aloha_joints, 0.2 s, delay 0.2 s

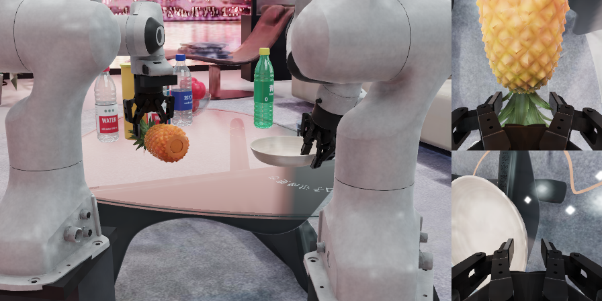R joints 29 22 -14 -137 103 164 -78, 501 -156 34, 35 29 -89, -69 -57 -45, 37. L joints -1 28 3 -119 -3 146 97, 584 271 57, -2 0 -100, -67 75 1, 62. Camera -751 -170 399, 95 17 -27, 17 -98 0
[-0.025, 0.484, 0.056, -2.076, -0.047, 2.544, 1.694, 0.73, 0.505, 0.392, -0.252, -2.386, 1.794, 2.861, -1.355, 0.43]

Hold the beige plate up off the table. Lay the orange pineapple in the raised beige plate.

[-0.021, 0.502, 0.051, -2.063, -0.045, 2.560, 1.701, 0.26, 0.504, 0.401, -0.252, -2.377, 1.794, 2.857, -1.362, 0.00]
